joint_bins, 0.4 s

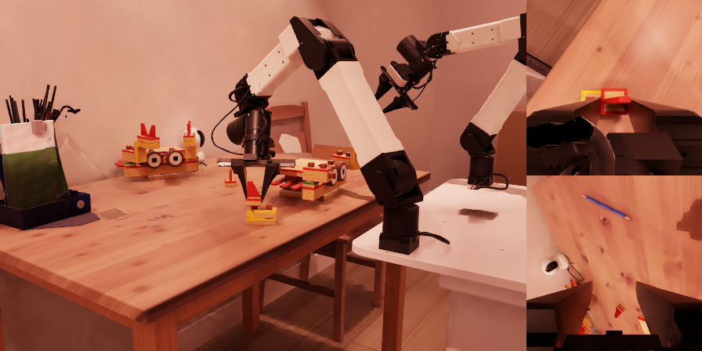R joints -10 59 51 -38 -12 -82, 307 -324 217, 70 9 -71, -71 26 -66, 46. L joints -15 125 93 -79 -20 41, 334 278 60, -25 43 -87, 87 50 0, 31. Camera -296 1139 334, 56 -80 -21, -82 -58 0

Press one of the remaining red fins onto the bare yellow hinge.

128 128 128 128 128 128 133 127 131 126 132 128 127 53
